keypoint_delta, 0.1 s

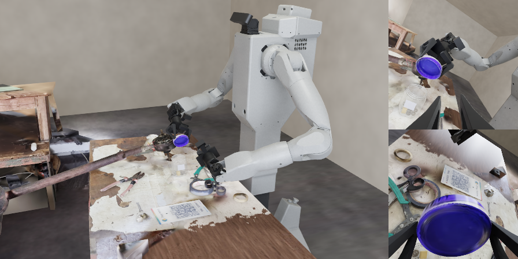R -69 723 1829, 22 48 -85, -79 -42 -45, 86. L 34 692 1654, -34 -20 92, 85 -49 20, 24. Camera 948, 0 34 94, 100 0 0

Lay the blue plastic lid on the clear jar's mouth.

R509483496471543535480560532 L511503483502497501495503500
